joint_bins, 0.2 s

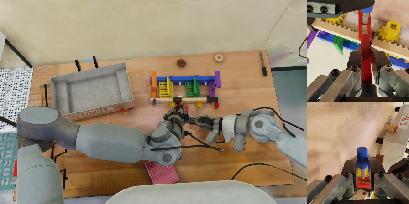R joints -43 22 -28 101 -61 29 11, 384 -118 60, 30 83 -47, 3 49 87, 15. L joints 1 -68 74 -113 77 26 71, 437 -103 92, 70 -30 -65, 5 93 -37, 12. Camera 101 26 965, 38 -2 -92, -6 -100 0

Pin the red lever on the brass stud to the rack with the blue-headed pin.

134 128 122 127 129 127 129 0 132 129 122 130 130 123 127 0
